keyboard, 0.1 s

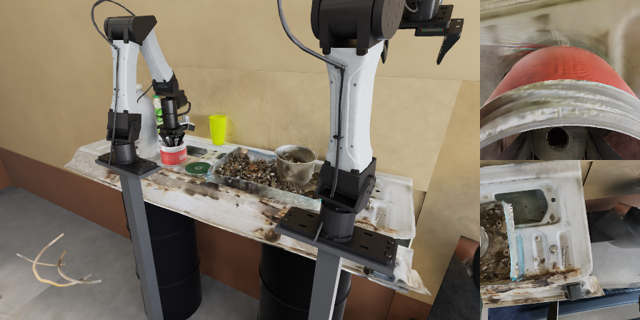R 364 29 619, 27 87 40, 83 0 -56, 98. L -267 384 1016, 0 100 2, 78 1 -62, 34. Camera 440, 0 40 92, 100 0 0

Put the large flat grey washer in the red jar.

L> z15
